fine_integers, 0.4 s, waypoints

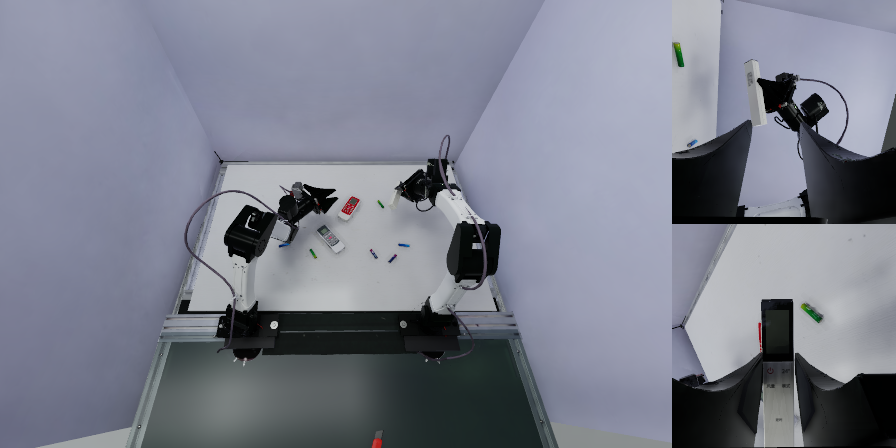R 473 -244 152, 70 25 -66, -41 -62 -67, 27. L 442 19 164, 66 -75 6, 10 17 98, 44. Camera -171 21 957, 52 -1 -85, -1 -100 1
47307,-24359,15229,-22824,9078,-8240,2686,44188,1900,16375,13645,6713,4221,4416

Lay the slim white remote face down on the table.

47833,-16518,18338,-19819,8087,-7880,0,44188,1901,16375,13645,6713,4221,4435
